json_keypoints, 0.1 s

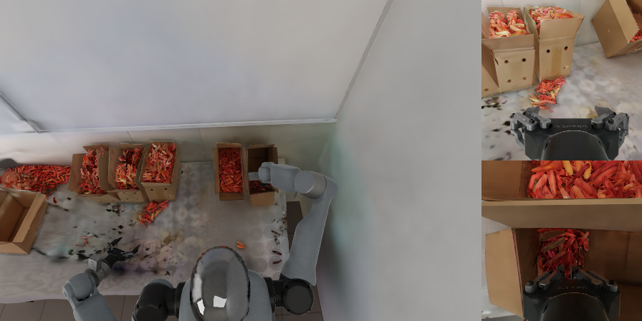R 631 -198 136, 38 4 -92, 92 3 38, 11. L 302 467 192, 76 -31 -57, -38 -93 0, 102. Camera -84 -37 1446, 55 -4 -83, -6 -100 1
{"right": {"points": [585.6, -202.7, 246.7, 617.2, -198.3, 130.0, 645.7, -197.5, 141.9]}, "left": {"points": [211.0, 504.5, 261.0, 279.0, 411.2, 192.0, 325.0, 523.8, 192.3]}}

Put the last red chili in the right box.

{"right": {"points": [592.5, -202.5, 233.3, 619.2, -197.6, 114.5, 659.0, -197.0, 131.3]}, "left": {"points": [211.0, 504.5, 261.0, 279.0, 411.1, 192.0, 325.1, 523.9, 192.3]}}
